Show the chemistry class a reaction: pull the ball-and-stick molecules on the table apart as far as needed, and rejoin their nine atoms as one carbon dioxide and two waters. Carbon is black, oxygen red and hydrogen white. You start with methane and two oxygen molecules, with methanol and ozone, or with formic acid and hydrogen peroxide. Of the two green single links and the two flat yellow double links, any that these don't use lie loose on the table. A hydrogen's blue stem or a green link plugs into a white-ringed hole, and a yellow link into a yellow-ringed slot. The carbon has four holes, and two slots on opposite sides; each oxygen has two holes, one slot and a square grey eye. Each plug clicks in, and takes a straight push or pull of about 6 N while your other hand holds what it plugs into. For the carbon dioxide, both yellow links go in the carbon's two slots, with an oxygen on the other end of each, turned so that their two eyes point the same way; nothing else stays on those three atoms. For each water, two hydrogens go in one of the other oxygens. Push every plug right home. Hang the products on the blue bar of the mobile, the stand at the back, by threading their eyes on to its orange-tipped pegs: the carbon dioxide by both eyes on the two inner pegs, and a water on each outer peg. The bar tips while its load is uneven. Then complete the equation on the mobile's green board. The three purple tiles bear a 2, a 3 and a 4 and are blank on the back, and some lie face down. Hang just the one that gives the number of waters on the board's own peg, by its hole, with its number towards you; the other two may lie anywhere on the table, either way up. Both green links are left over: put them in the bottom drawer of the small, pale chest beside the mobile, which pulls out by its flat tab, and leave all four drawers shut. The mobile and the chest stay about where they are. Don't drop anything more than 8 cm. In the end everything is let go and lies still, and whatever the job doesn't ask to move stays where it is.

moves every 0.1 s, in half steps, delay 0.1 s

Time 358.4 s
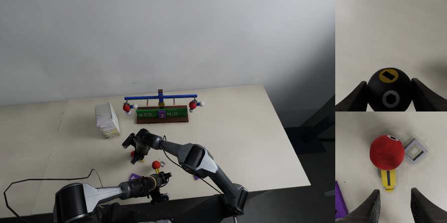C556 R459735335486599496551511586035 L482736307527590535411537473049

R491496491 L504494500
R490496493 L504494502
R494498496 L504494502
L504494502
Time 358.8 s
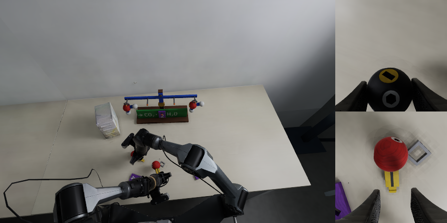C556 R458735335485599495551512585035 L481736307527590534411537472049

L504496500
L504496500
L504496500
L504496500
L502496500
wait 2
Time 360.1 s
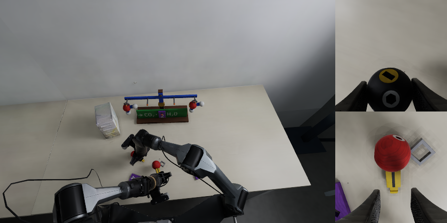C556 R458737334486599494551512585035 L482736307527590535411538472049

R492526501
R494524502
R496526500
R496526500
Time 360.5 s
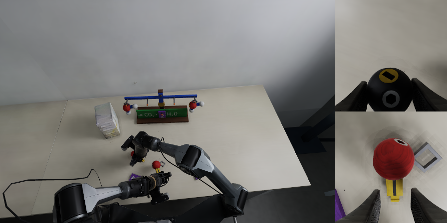C556 R457741334486599495550512585035 L482735307527590535411538472049

R496520498
R498520498
R498522500
R498518500
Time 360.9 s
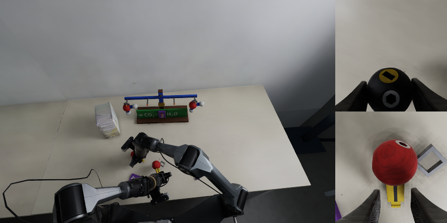C556 R456744334485599495550512586035 L482735307527590535412538472049

R500514500
R500508500
R500506500
R500506500
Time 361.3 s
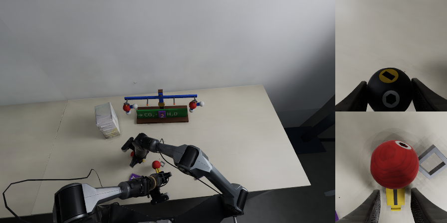C556 R456745334486599495550512586035 L482735307527590535412538472049

R500506498
R502504498
hold
hold
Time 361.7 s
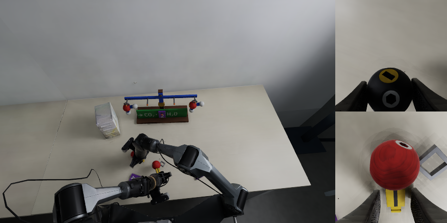C556 R456746334485599495551512585035 L482735307527590535412538472049

hold
R498498500502500500465
R500498500502500500465
R500498500502500500481
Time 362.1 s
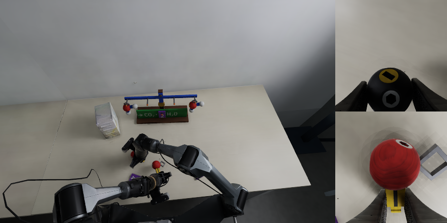C556 R456746334485599495550512586019 L482735307527590535412538472049

R500498502500500500482
R500498500500500500482
R500498500500500500482
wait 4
R500490500
R500480500 L500500500
R503466508502502502490
R503450518506506504490
R507446539511512509490
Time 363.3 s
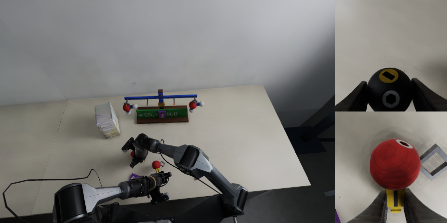C556 R456744334485599495551512585019 L482735307527590535412538472049

R514452557517516509490
R522462576523520514490
R527470586525524516490
R529472589527524518490
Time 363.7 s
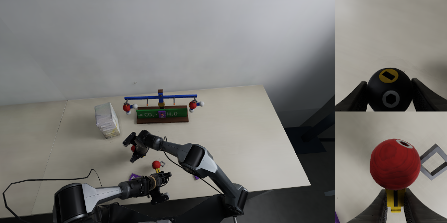C556 R458737340480598504557508582019 L482735307527590535412538472049

R529468589527522520490
R532462585528520522490
R532458581528520522490 L500498502500498500490
R534456577528518524490 L491498507496488500490
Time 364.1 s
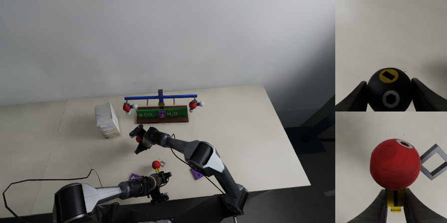C556 R463734352472594520566504575019 L482735307527590535412538472049

R535452573528516526490 L483498513492478499490
R537450567528514528490 L473496518486466499490
R537446563526514528490 L466496519482458499490
R536444555526512530490 L467494517478456498490
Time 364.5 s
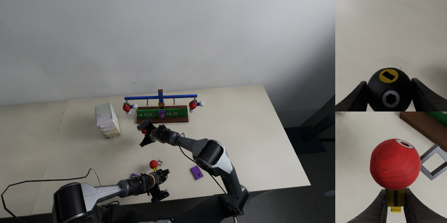C556 R469728362463586536572503569019 L479735309524591534416537460049

R536442549526510532490 L467494512476458498490
R537440537523506534490 L471492506474458496490
R538438529523504534490 L474492502474460496490
R537438517521500534490 L478492498472460494490
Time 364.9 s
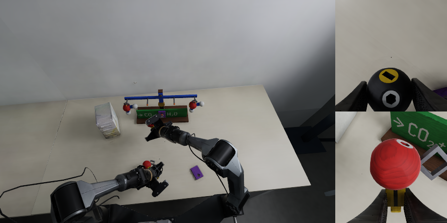C556 R475721368452574548576507565019 L473735310518594527430532436049

R536438507519498536490 L482490497471462492490
R533438494517496537490 L488488493471462490490
R531440484515492539490 L495484492469464488490
R528442472511490537490 L501480490469464486490
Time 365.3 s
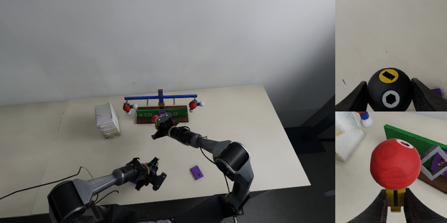C556 R481713369440559553574516566019 L470733309518597517448524418049

R527444464509488537490 L503478488469466484490
R526446452507486537490 L511476489469468482490
R526448446505484537490 L515474489467470479490
R525452438501482536490 L525476492468470477490
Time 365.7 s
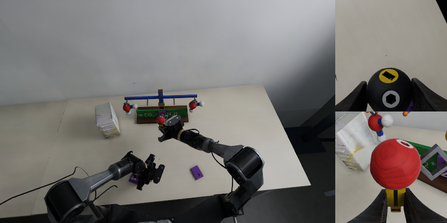C556 R486705361425543551565529571019 L472730308526596505471513405049

R523454432499482536490 L529480494468470475490
R522458425497480534490 L534482501470472472490
R522460421495480534490 L536484505470472472490
R520466423496480530490 L539482509472472470490
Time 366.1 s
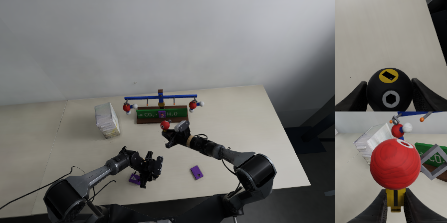C556 R489700351415530544553540574019 L476727308538592498487503401049

R516472425496482528490 L539478515472472470490
R510484443496486520490 L538474523474470468490
R505492458499490516490 L538470527475470466490
R502498478501494510490 L537466535477470464490
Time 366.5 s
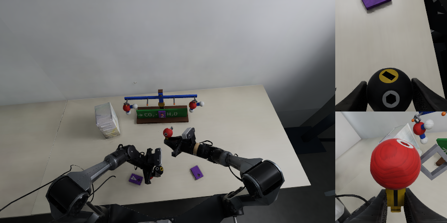C556 R491697339408520535540550577019 L482724311554584496505492400049

R501500490502498506490 L535464539479472464490
L533460547481472464490
L528460548483472465490
L521470536488480473490
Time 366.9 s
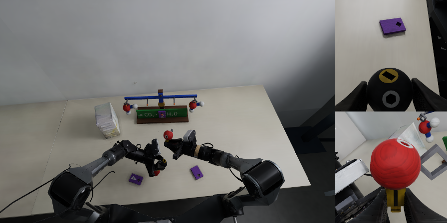C556 R492697337407518533538551577019 L487718319570571500522478405049

L516474529490484477490
L514476527492488479490
L512476527492488479490
L512478523493490481490
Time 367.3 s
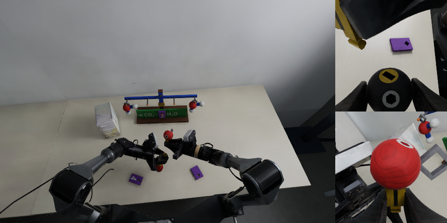C556 R491697337407517533537551578019 L489715324576564505529473408049

L511480519495492484490
L509486511495496488490
L507486511495498490490
L507486511495498490490
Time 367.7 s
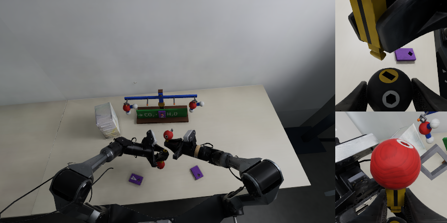C556 R491697337407517533537551578019 L490713326579561508532471410049

L507484513495496488490
L507484515495494488490
L507488509497498490490
L508492505497500492490
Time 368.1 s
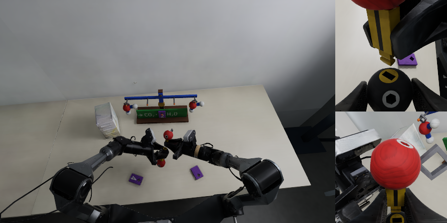C556 R491697337407517533537551578019 L490712328581558510534469411049

L508494501498502494490
L508494501498502494490
L506494500498502494490
L506494498498502494490
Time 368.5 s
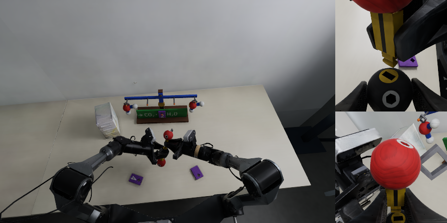C556 R491697337407517533537551578019 L490711329581557511534468412049

L506494498
L504496498
hold
hold
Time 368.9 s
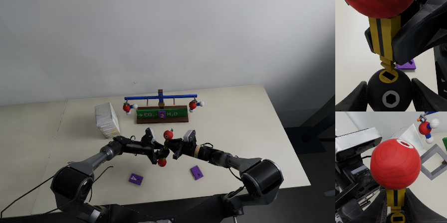C556 R491697337407517533537551578019 L491711329582556510533467412049

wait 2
R500506498502498498490
R502512496504496498490
R502512494504494498490
R498510494504496498490
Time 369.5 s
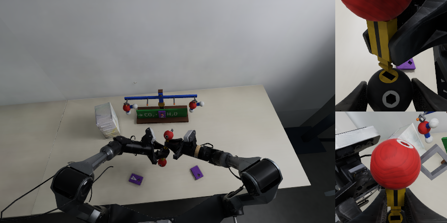C556 R492698337407517533537550578019 L491711329582556510533467412049

R497508492
R497506492
R496502494
R496500496
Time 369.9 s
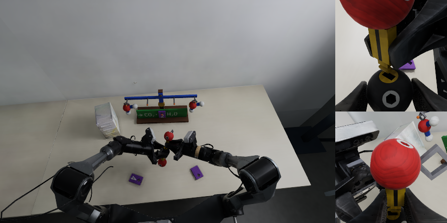C556 R492700337407518533537549579019 L491711329582556510533467412049

R496498496
R496498496
R498500498
R498500498
hold
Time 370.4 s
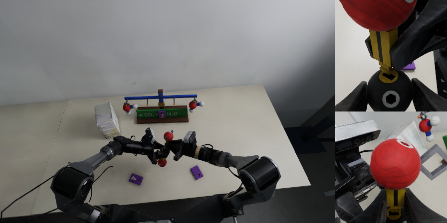C556 R492700336407517532537549579019 L491711329582556510533467412049

hold
hold
hold
R498500498500498502490
R498498496
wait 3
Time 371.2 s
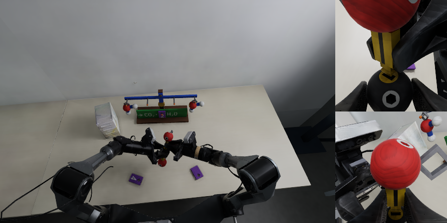C556 R492700336407517532536549580019 L491711329582556510533467412049

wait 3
R500500498
R498502498
R498504498
R498506498
R498508498
R498510498
R498508498
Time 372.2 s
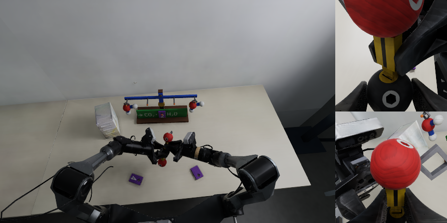C556 R491700335406516531535549580019 L491711329583556510533467412049

R500506498
R500504498
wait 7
R498504498
R498504498
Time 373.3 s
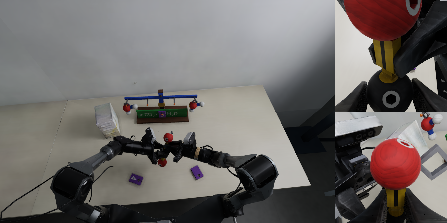C556 R491701335407516532536549580019 L491711329583556510533467412049

R498504498
R498506498
R499524490496500494490 L503486508502498496490
R500542480493498487490 L505474514505496492490
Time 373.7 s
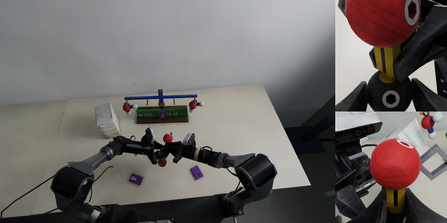C556 R491702335407516532536549580019 L491711329583556510533467412049

R502568468490494479490 L510454523507494488490
R507592458484490471490 L514434531511492483490
R507582462486492473490 L512436531511492485490
R511598455481490466490 L515418537513492481490
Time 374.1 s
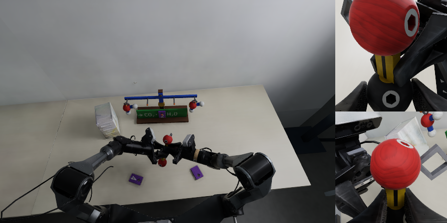C556 R491703334407517532536549580019 L491711329583555510533466412049

R517618441477486458490 L519398544518490475490
R516616443477486458490 L517398543516490475490
R516610443479488460490 L517400541516490477490
R513580457484490469490 L512428529511494485490
R509560467488492475490 L508450521507496490490
R506550474488494479490 L507464517504498494490
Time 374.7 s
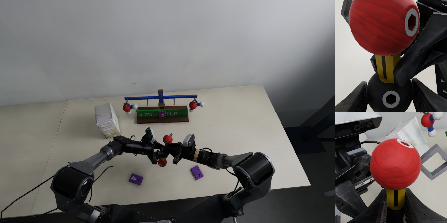C556 R491703334407517532536549580019 L491711328583556509533466412049

R505538482491496483490 L505476512502498496490
R505530488495496488490 L503484510502500498490
R503530488495496486490 L503484510
R505526490497498488490 L503484510
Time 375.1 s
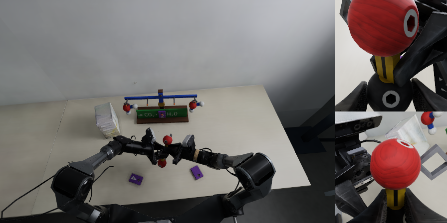C556 R491704333407518531536550579019 L491711328582556508532466412049

R502518494499500492490 L501486510
R502514496498500494490 L501488510
R502510498500500496490 L501490510
R502504500502500498490 L501492508502498498490
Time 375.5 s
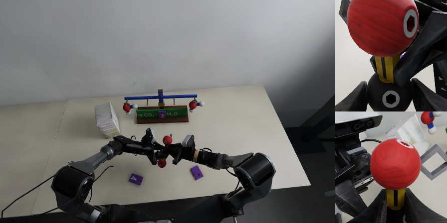C556 R491704333407518531536550579019 L491711328582556508532466412049

R500498502502502500490 L500494506
R500494504502502502490 L500496506
R500496504 L500498506
L500498504
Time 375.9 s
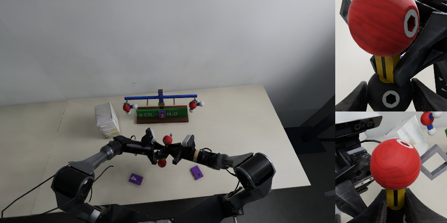C556 R491704334407518532537549579019 L491711328583556508532466412049

L500498504
hold
hold
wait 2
R500500500 L500500502500498500515
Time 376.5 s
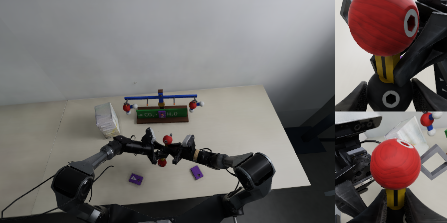C556 R491704334407517532537549579019 L491711328583556508532466411049

L500500500500500500515
L490494499500500500513
L478488496
R500496504 L458476495
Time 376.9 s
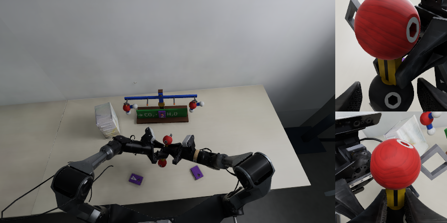C556 R491704334407518532537549579019 L490710329583555510533466412063

R499496508498504502490 L445466490500502502500
R506500533494514504490 L448462504498492502500
R510502557490524503490 L458462521498484504500
R518504582486536505490 L471464538498474502500
